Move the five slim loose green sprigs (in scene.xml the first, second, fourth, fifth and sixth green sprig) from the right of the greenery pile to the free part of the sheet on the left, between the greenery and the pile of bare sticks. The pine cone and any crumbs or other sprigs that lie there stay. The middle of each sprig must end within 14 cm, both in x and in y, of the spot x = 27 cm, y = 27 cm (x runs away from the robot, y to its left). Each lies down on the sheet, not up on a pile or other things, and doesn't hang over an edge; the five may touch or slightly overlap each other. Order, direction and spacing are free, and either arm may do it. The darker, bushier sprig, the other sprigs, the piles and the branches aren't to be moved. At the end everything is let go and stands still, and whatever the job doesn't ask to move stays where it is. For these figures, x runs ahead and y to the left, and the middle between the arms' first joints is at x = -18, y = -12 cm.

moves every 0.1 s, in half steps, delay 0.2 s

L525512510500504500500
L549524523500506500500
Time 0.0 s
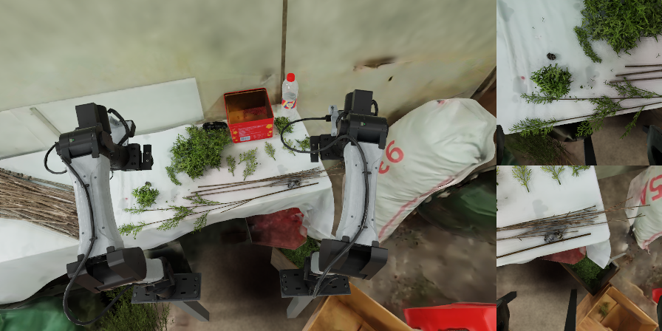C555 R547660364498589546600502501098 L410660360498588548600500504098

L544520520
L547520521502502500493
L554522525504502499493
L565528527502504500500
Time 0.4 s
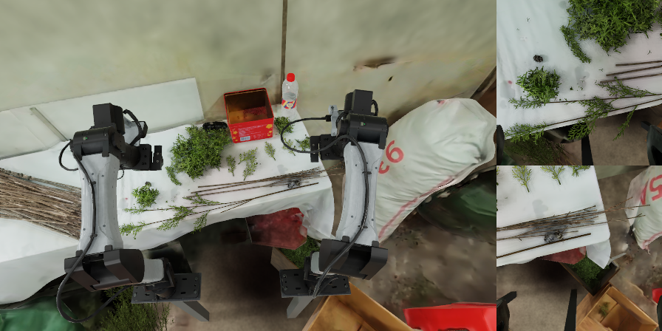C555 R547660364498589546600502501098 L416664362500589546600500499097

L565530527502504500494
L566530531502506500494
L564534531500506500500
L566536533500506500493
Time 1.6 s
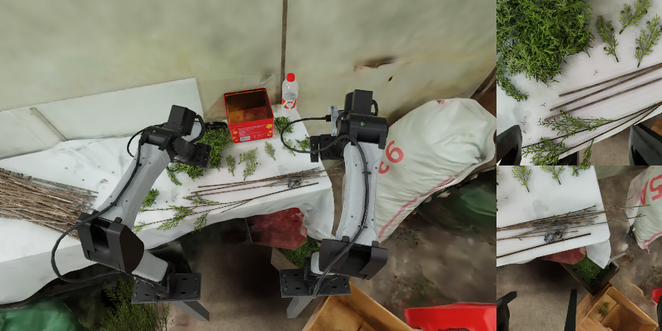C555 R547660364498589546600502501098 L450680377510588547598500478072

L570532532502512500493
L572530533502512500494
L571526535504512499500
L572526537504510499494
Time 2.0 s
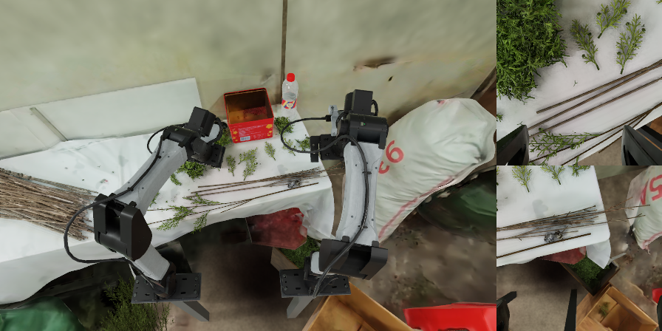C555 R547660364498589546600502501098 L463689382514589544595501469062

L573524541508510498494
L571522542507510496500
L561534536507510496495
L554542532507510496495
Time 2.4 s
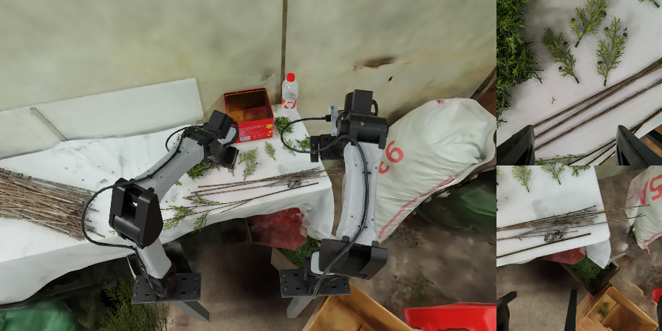C555 R547660364498589546600502501098 L472696386516589542593501463056

L547546523505512497500
L533544508498510500500
L523548500497508503500
L521544503498508500500
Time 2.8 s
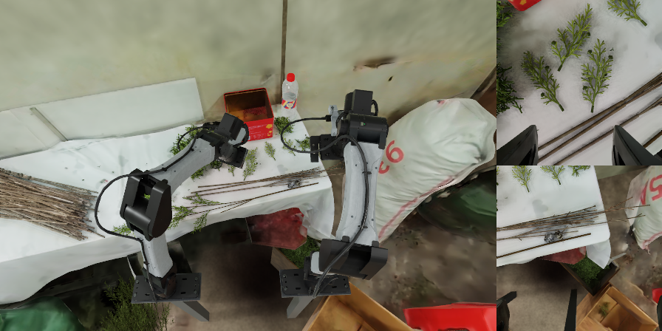C555 R547660364498589546600502501098 L480704392519587545591501459052

L521542501500506500500
L518542499498506500500
L516536498498506500500
L516530498498506500500
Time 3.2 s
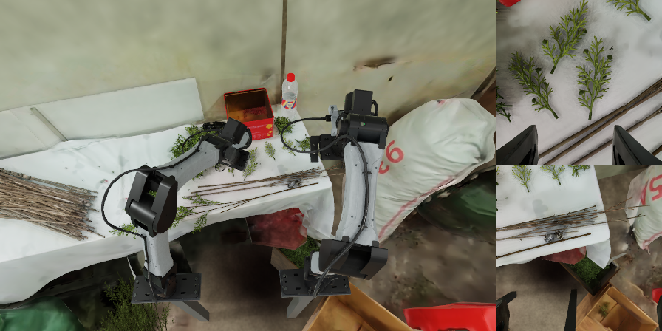C555 R547660364498589546600502501098 L481709393520587545591501458052

L514526498498506500500
L516526498500506500500
L516526498500506500500
L514526497498506500500
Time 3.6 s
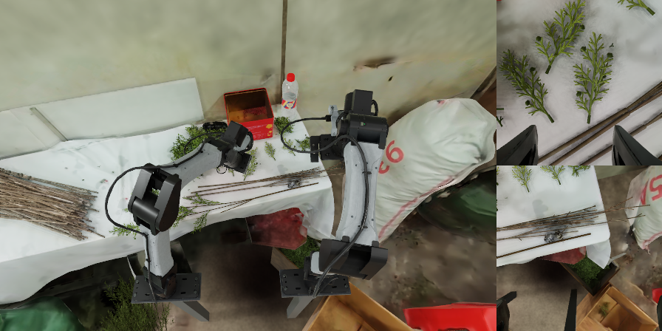C555 R547660364498589546600502501098 L482712393520587544591501458052

L512520497498506500500
L512514497
L510510498
L510510498
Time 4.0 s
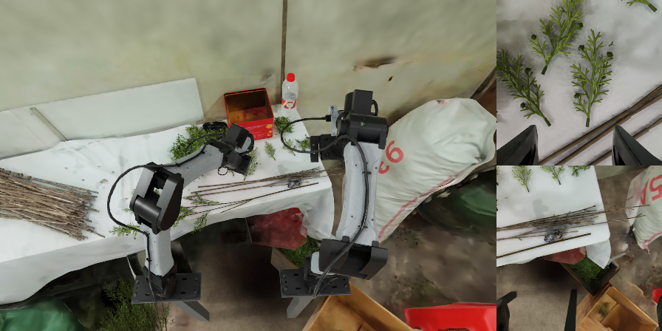C555 R547660364498589546600502501098 L483715393520588544591501457052

L510510498
L509508496
L507506496
L506502499
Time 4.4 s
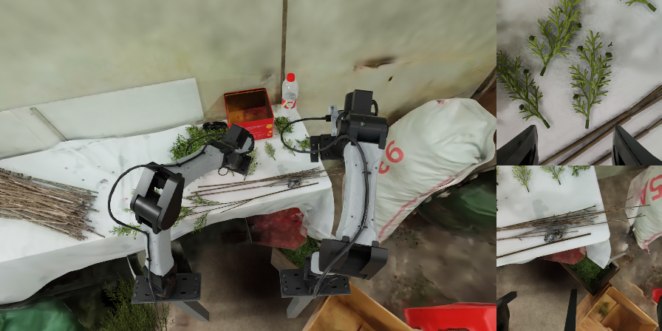C555 R547660364498589546600502501098 L483715393520588544590501457052

hold
hold
hold
hold
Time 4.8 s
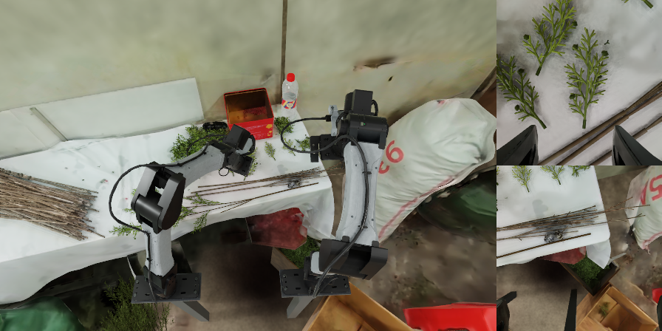C555 R547660364498589546600502501098 L484716393520588543590501456052

L513512511500496500500
L527526524
L532542529500492500500
L530534536504490499500
L522514536507490496500
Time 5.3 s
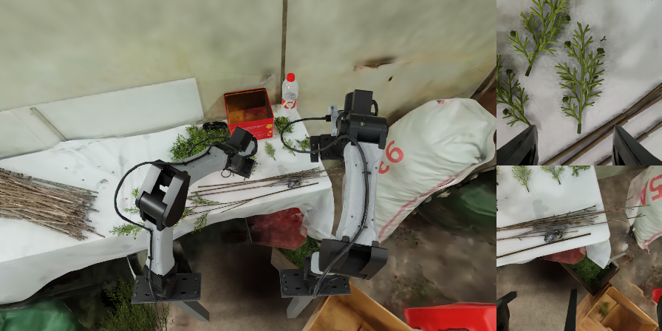C555 R547660364498589546600502501098 L486722393520589541589501454052

L513506534509490496500
L507502529508492498500
L504504524506492499500
L501504520506492500500
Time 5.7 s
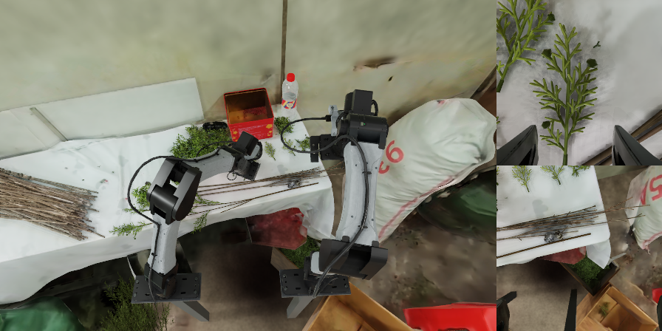C555 R547660364498589546600502501098 L489729395521589541589500455052

L501502520506492499500
L498502517506494500500
L497508513504494501500
L495506512502494501500
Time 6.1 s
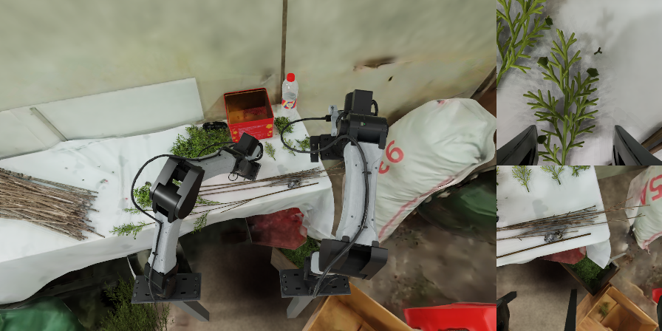C555 R547660364498589546600502501098 L490731397521588542590500456052

L492508508500494502500
L492508508502494501500
L492504508502494501500
L491504504500494502500
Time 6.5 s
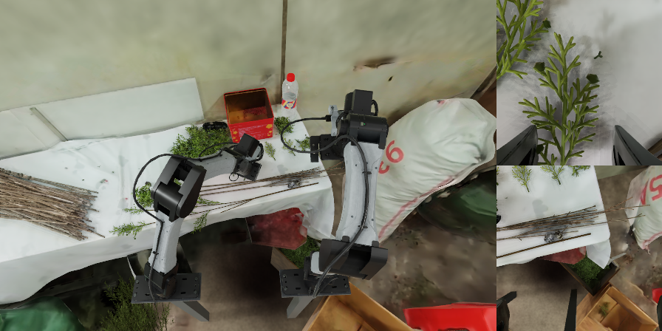C555 R547660364498589546600502501098 L491733398522588543590500456052

L488504503501494504500
L488504503501494504500
L489502505501494504500
L491502504500494502500
L491502504500494502500
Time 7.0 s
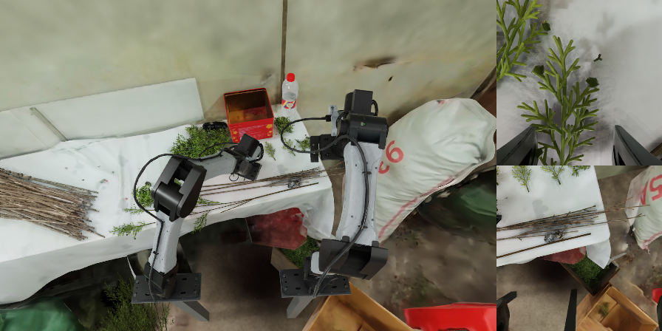C555 R547660364498589546600502501098 L491733398522588543590500456052

L493500504
L495500503
hold
hold
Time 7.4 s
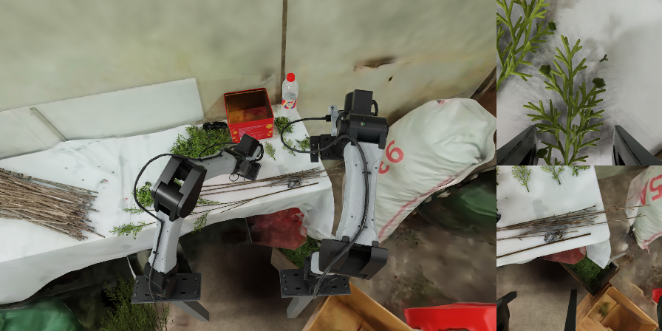C555 R547660364498589546600502501098 L490733398520588544590501457052

L498504499
L497510497
L496516493
L496518493
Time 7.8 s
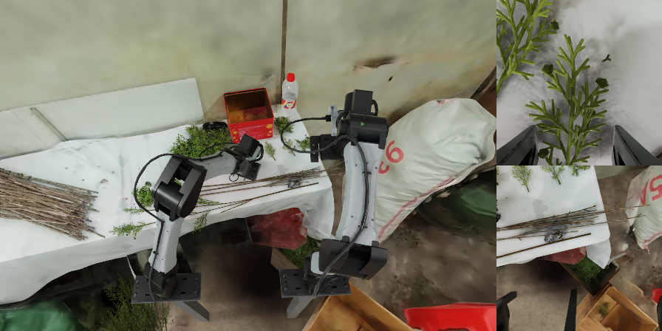C555 R547660364498589546600502501098 L490733398520588544591501458052

L496516491
L493516489
L493516487
L493516487
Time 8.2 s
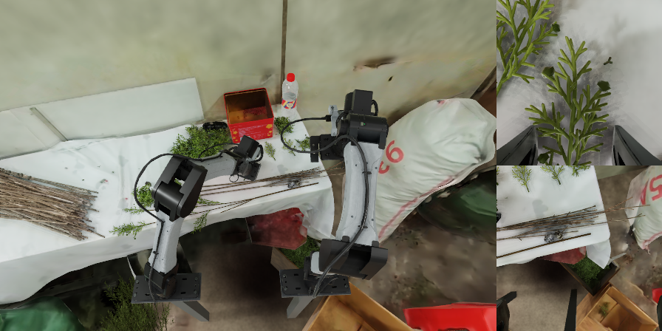C555 R547660364498589546600502501098 L490734399520587546591501458052

L495516487
L495516487
L495516487
L495516487
L495516487
L493516487494500501460
L495516487494500501460
L495514487494502501469
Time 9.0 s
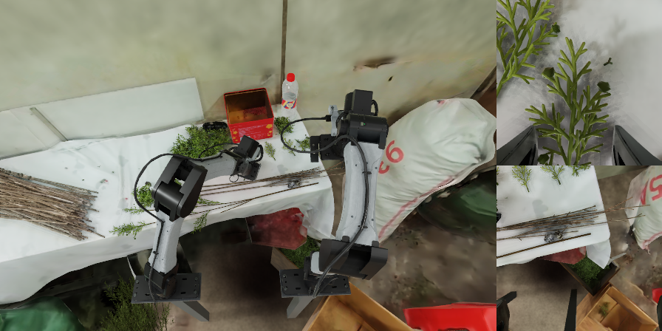C555 R547660364498589546600502501098 L490734399520586546591501459042

L496514485494502501470
L497514486494502501470
L497514486494502501470
L501490498503502497490
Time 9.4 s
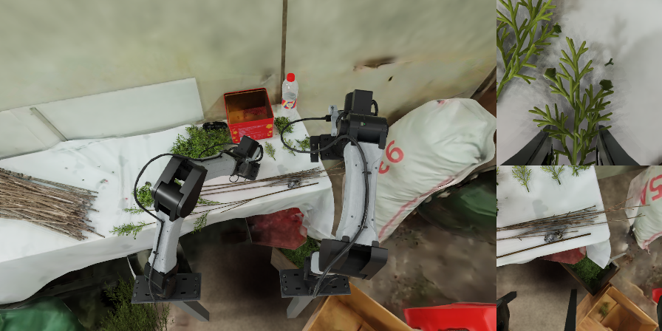C555 R547660364498589546600502501098 L490734399520586546591501459031

L511466510512502491490
L512424515517502487490
L513382519523502484490
L508348515523494484490
L502324508522486482490
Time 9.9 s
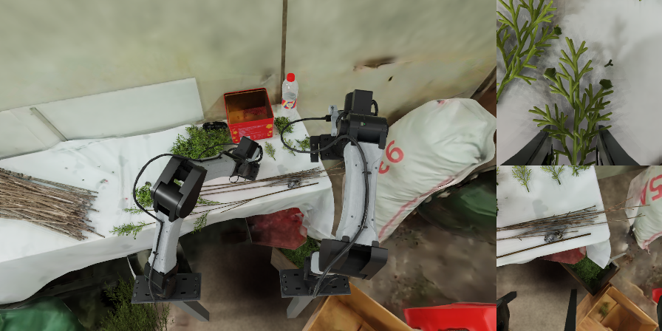C555 R547660364498589546600502501098 L490733399521585548591501459031

L503356512521486484490
L507374519521488484490
L506388517517488487490
L508400515516492490490
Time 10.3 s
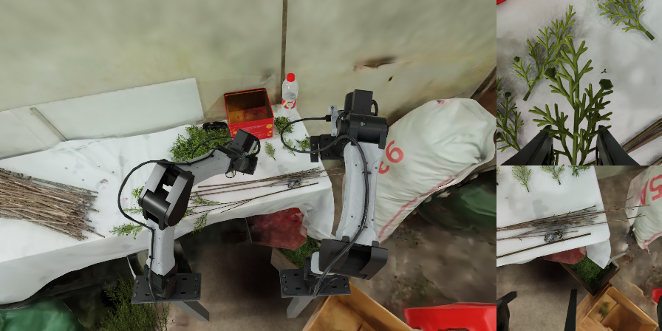C555 R547660364498589546600502501098 L488720398521583552593499464031

L514400521519496487490
L518408520520498489490
L517416518518500489490
L517416518518500489490
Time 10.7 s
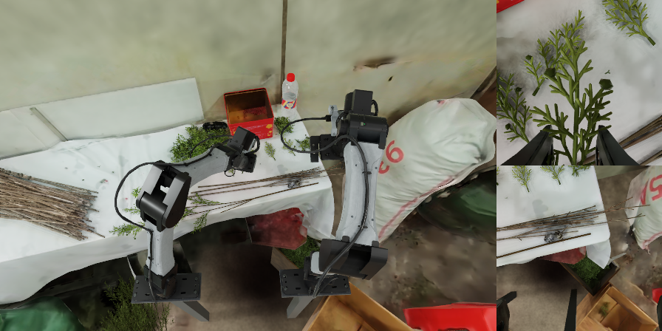C555 R547660364498589546600502501098 L487717397519583552594499467031

L517416518518500489490
L516426514516500490490
L510454508511500493490
L503488503
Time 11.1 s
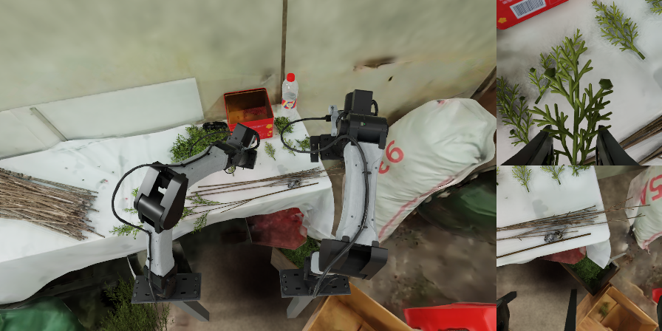C555 R547660364498589546600502501098 L489708400522578558595497467031

L500508500
L500510500
L500510500
L500510500
L500510500
L500510500
L500510500
L500510500
L500510500
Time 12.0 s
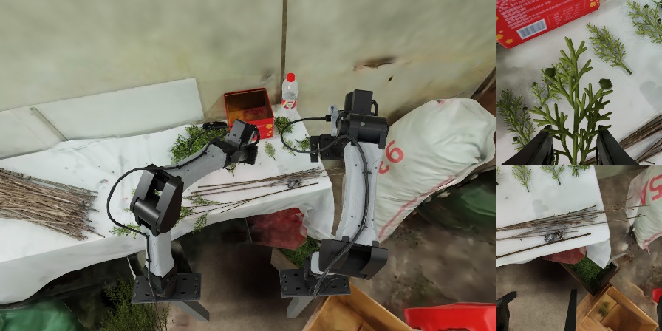C555 R547660364498589546600502501098 L489705400524577560594496467031

L500510498
L500510498
L500510498
L500512498
L498512499
L498510499
L498506499
L498506499
L498504499
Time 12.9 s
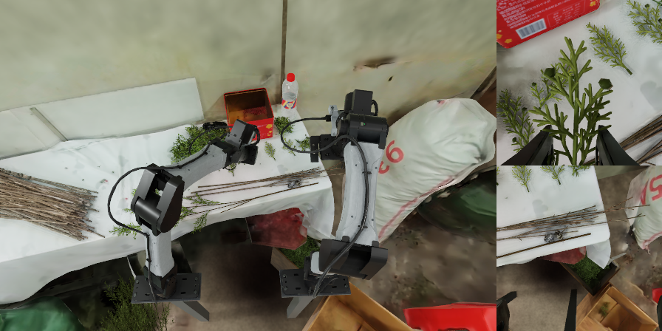C555 R547660364498589546600502501098 L490706400523577559594496467031

L470496495
L441490495
L449484494
L434460500503498497490
L432448499507500496490
L420450496505500497490
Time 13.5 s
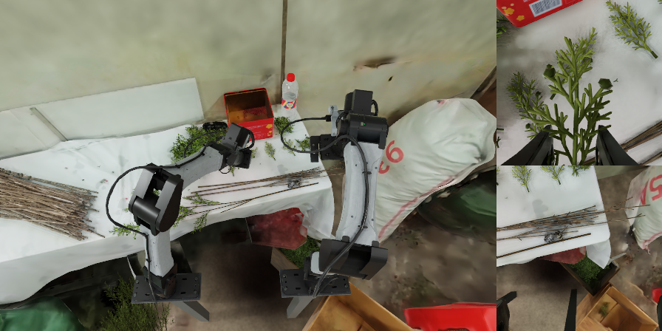C555 R547660364498589546600502501098 L483711399519580557595498470031

L414458493503498497490
L413464491501498498490
L416470486
L416470488501500498490
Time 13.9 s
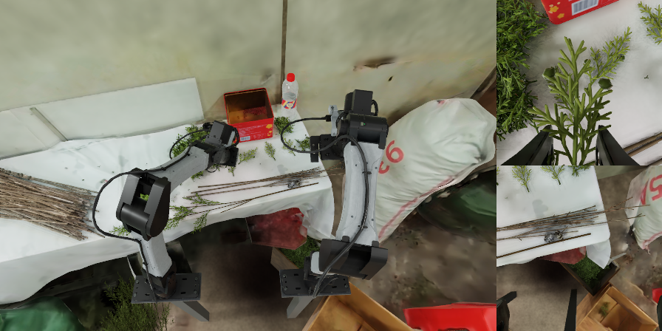C555 R547660364498589546600502501098 L468708399516580557597498475031

L416470486501498498490
L420468487501498498490
L418468488501498498490
L418470488501498498490
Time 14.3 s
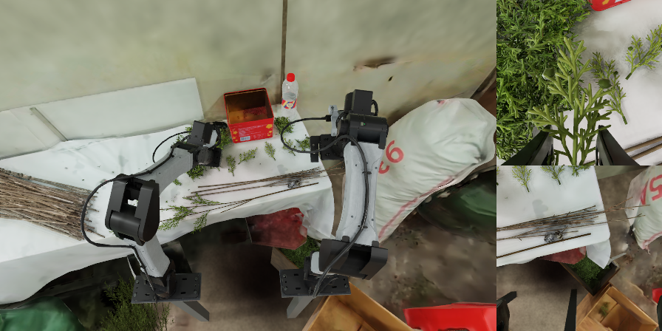C555 R547660364498589546600502501098 L456708398513581556598498479031

L420472487501500498490
L420472485501500498490
L420472485502500500490
L422470487502498500490
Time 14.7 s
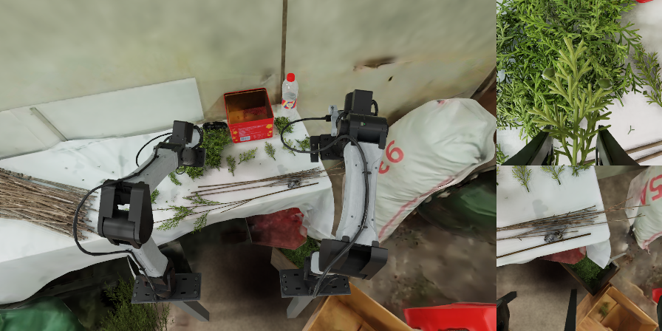C555 R547660364498589546600502501098 L441708397510583555599498485031

L422470487502498500490
L420472487502498500490
L423468489504498499490
L423464491504500499490
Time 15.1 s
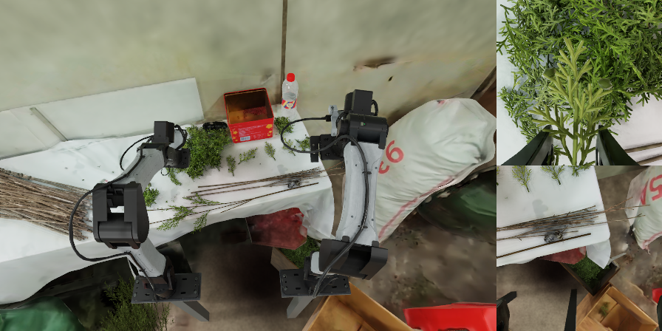C555 R547660364498589546600502501098 L427708395506585552600499491031

L422462493504500499490
L424458501506500500490
L421458508510500499490
L420466508508500500490
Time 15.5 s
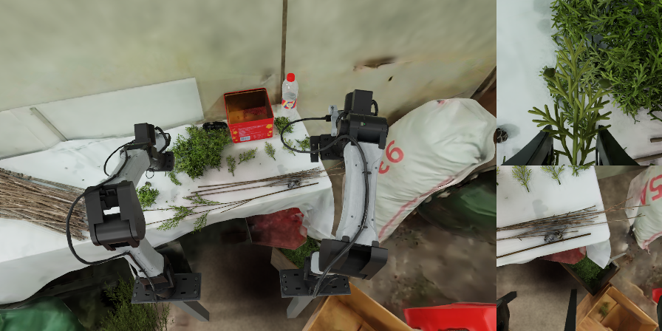C555 R547660364498589546600502501098 L413709392503587549600499496031

L422476503504500499490
L423488505502500500490
L423496505502500501490
L425500505504500501490
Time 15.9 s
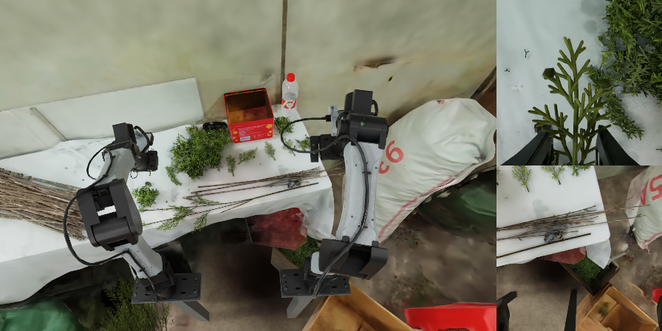C555 R547660364498589546600502501098 L400708392500587549600499502031

L427510504504500501490
L428514510506500500490
L431516512506502500490
L437526510506502500490
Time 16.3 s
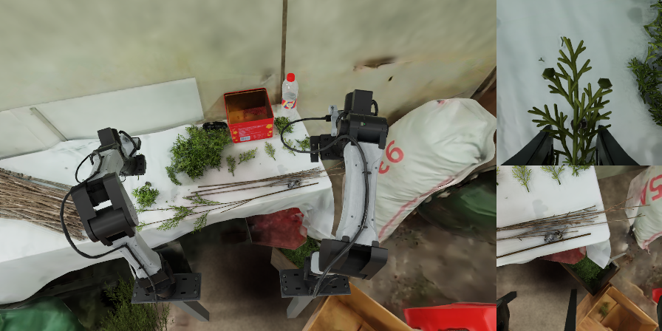C555 R547660364498589546600502501098 L388713390497589546600500506031

L441532513507502502490
L449536511506502500490
L464548505504504499490
L473558501503506497490
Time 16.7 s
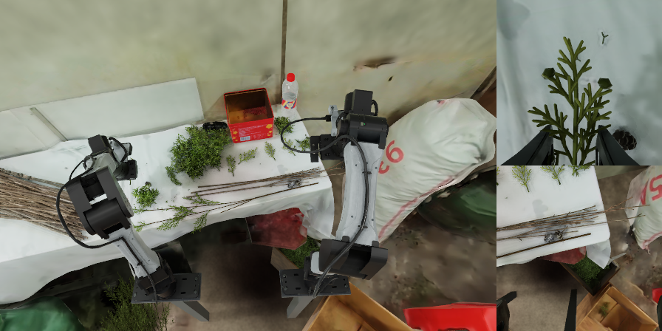C555 R547660364498589546600502501098 L377721390495589546600501509031

L489554497503506497490
L500548492501506496490
L502524493501504496516
L501506498503504495516
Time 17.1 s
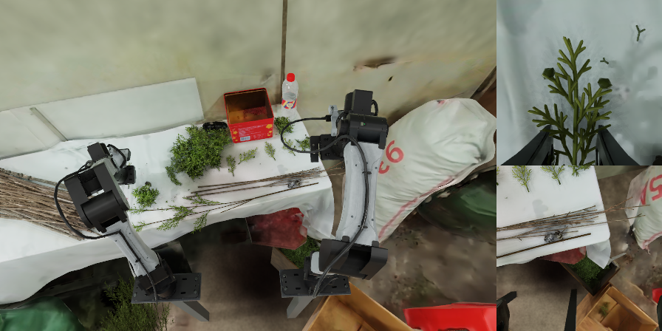C555 R547660364498589546600502501098 L373730391494588547600502509031

L500498500503504495514
L500496500503504495500
L500496498503504497500
L500496498503504497500
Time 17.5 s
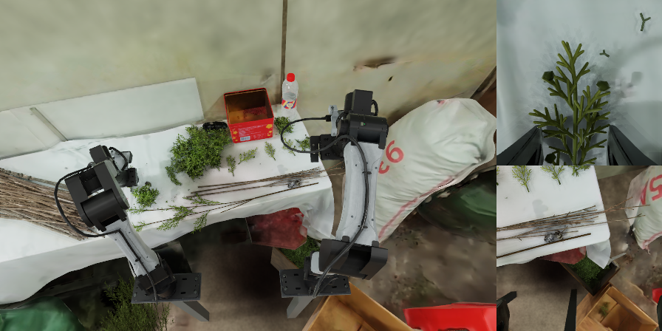C555 R547660364498589546600502501098 L373733391494588546600502508045

L494466508513504503500
L490434517525502508500
L509400518528504511500
L530366513528506513500
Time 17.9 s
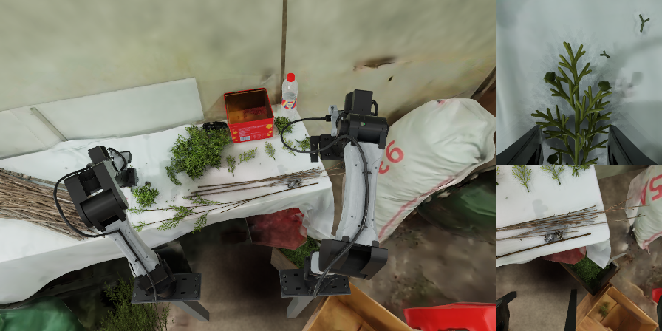C555 R547660364498589546600502501098 L373732392495587550600501507045

L563362511524510512500
L596380504517516508500
L608418501507518502500
L598440497502516501500
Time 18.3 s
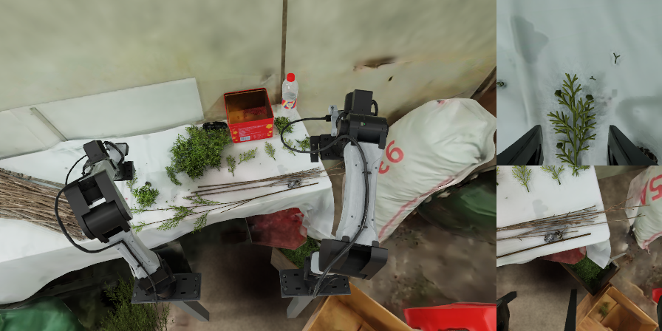C555 R547660364498589546600502501098 L377716393492580559600506504045

L584450497502512501500
L583456501503512503506
L585458503503512503506
L583464503500512502500
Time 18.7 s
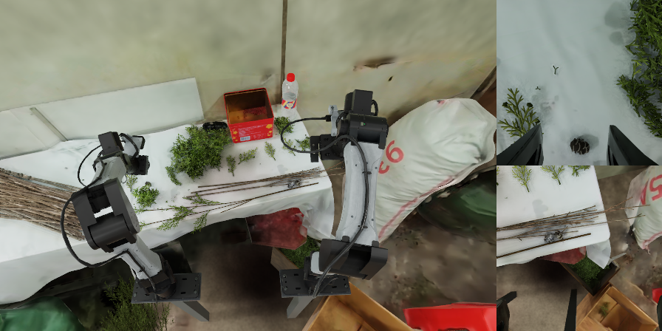C555 R547660364498589546600502501098 L393709393500580560599506492047

L582470506500512502500
L582470512503512503500
L581466517503512503500
L583466516503514503500
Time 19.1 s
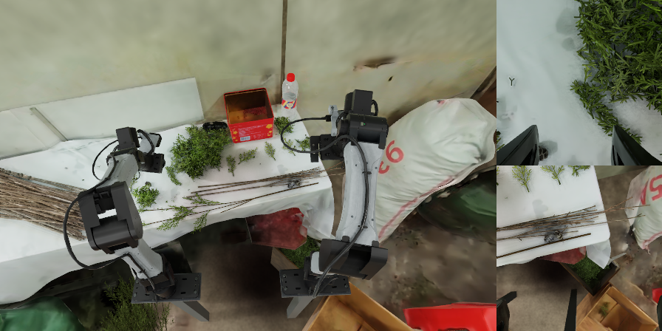C555 R547660364498589546600502501098 L407708394507582557598505481051

L580462523505514503500
L577462528507514502500
L580470529504514501506
L583478526502514500506
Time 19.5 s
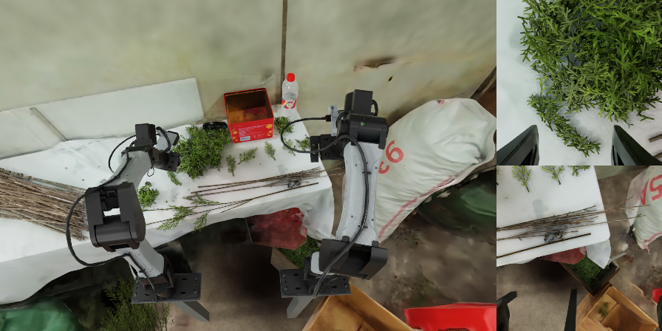C555 R547660364498589546600502501098 L422707396513582555595505470051

L583482524500514500500
L583480524502514500500
L584478528502514500500
L583478526502514500500
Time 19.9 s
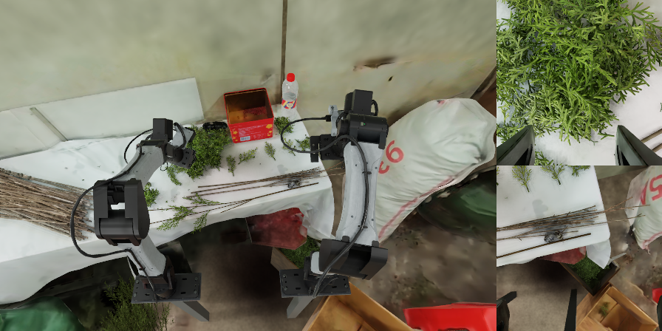C555 R547660364498589546600502501098 L435707398520583552591503459056

L587478525502514500505
L589478525504514499505
L587478525503514497500
L586480523501512498500
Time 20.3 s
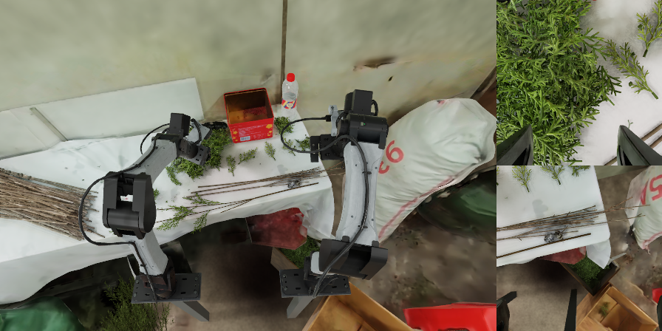C555 R547660364498589546600502501098 L451706402527583548586502448060

L588482523501512498500
L590480522503512497500
L590494520503512497500
L585504519501510498500
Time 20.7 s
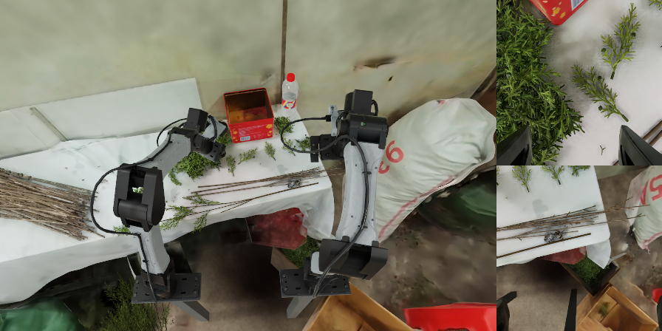C555 R547660364498589546600502501098 L462707404531583545581501442060

L579512519501510498500
L558502516503506497500
L539504517505502497500
L531504517507500496500
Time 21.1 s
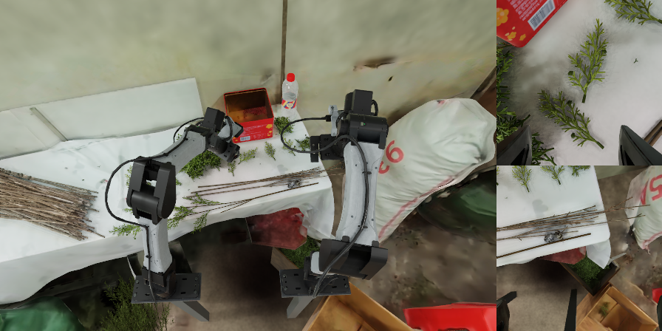C555 R547660364498589546600502501098 L474711406535584541576500435060

L528510513505500497500
L526516506
L523518500
L520518499500500498500
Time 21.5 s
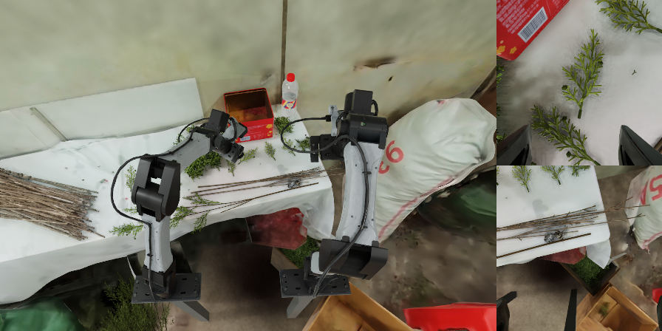C555 R547660364498589546600502501098 L477714408536583543575501434061

L517520496
L517524494
L516526492498502500500
L518522491
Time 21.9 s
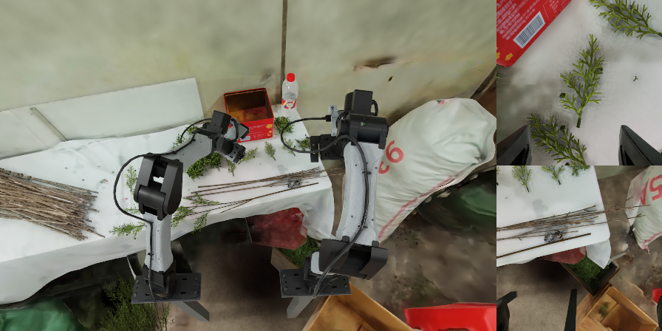C555 R547660364498589546600502501098 L479716409537582544575501434061

L516516490
L515510492
L513506493
L513506493
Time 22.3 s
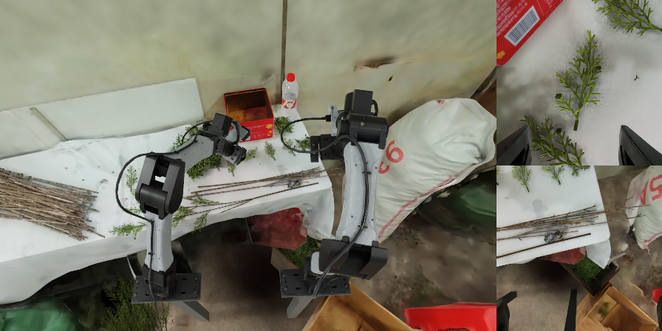C555 R547660364498589546600502501098 L480718409537582543575501434061

L513506493
L511506493
L509506494
L503504497
hold
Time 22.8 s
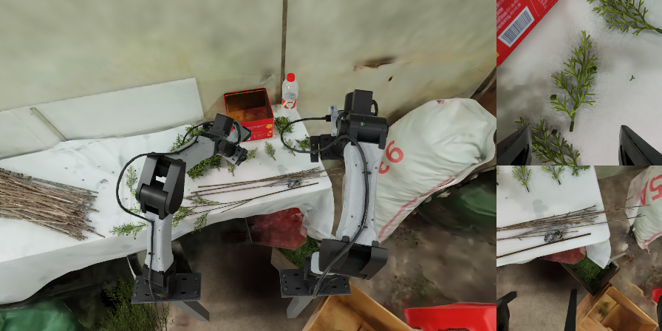C555 R547660364498589546600502501098 L481718408538582543574501433061

hold
hold
L511512518503492497506
L523524533505486497506
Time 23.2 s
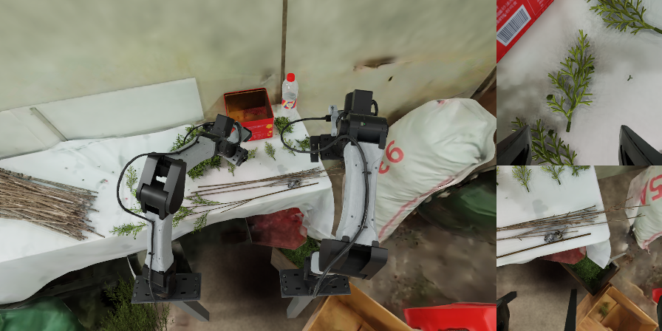C555 R547660364498589546600502501098 L481719408538582543574500433061

L526540539503482497500
L524540539503484497500
L519516543507486496500
L512502540509490496500
